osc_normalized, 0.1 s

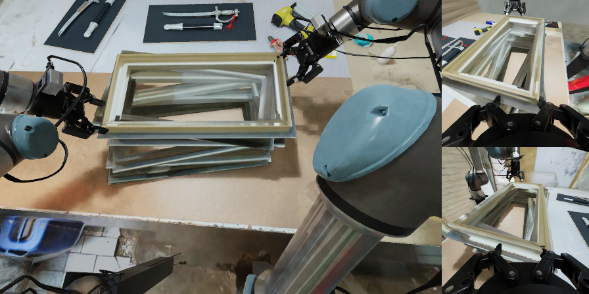R 672 -234 195, -23 70 -68, 95 31 0, 88. L 497 275 199, 17 -54 -83, -95 -31 0, 88. Camera 199 -75 735, 38 3 -93, 4 -100 -2

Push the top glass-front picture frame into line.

[-0.018, 0.016, 0.005, -0.003, 0.001, -0.033, -1.00, 0.046, 0.041, 0.007, 0.000, 0.000, -0.032, -1.00]
